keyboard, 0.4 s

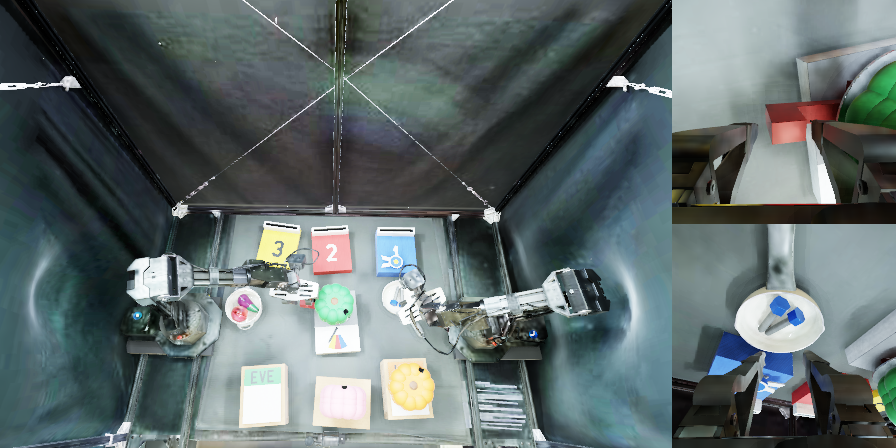R 238 1137 294, -23 87 44, -88 0 -48, 34. L -93 1177 298, 22 97 -2, 97 -22 -9, 40. Camera 1244, 1 90 44, 100 -1 0

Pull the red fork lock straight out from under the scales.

R> x1 L> a28 r4 w3 i1 j11
